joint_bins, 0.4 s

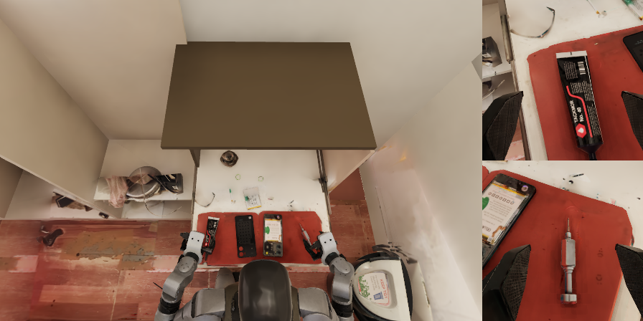R joints 18 -28 -37 -55 21 68 45, 201 -214 81, 72 32 -61, 39 -92 -2, 67. L joints 16 42 42 -58 -78 78 10, 208 190 87, 73 -21 -65, -28 -96 0, 78. Camera 56 59 1055, 43 -1 -90, -1 -100 1

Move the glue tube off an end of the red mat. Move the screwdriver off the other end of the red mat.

124 125 146 136 122 126 119 136 132 143 100 134 118 109 157 173
